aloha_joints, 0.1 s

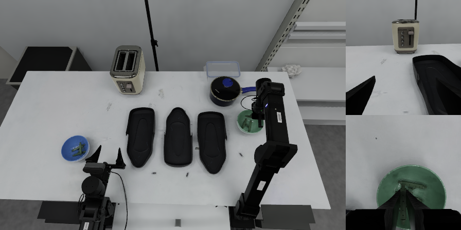R joints -9 122 122 -85 10 90, 420 -400 88, 0 -17 -98, -99 15 -3, 9. L joints -1 2 -1 -2 1 0, 244 290 115, 99 -5 -11, -5 -100 1, 88. Camera 22 -22 914, 44 3 -90, 1 -100 -3
[-0.017, 0.027, -0.025, -0.035, 0.009, -0.007, 1.00, -0.156, 2.134, 2.136, -1.487, 0.183, 1.567, 0.10]

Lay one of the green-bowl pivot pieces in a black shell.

[-0.017, 0.027, -0.025, -0.035, 0.009, -0.007, 1.00, -0.058, 2.095, 2.151, -1.519, 0.166, 1.409, 0.00]
